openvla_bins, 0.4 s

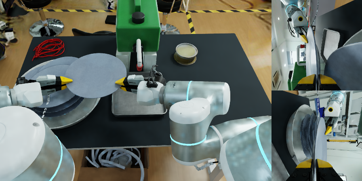R -67 -26 887, -90 -5 44, -28 -71 -65, 4. L -259 -33 895, 88 -17 45, -22 69 69, 3. Camera 845, 1 -63 -78

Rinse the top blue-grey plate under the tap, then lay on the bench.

144 129 128 128 127 128 0 144 129 128 128 128 128 0
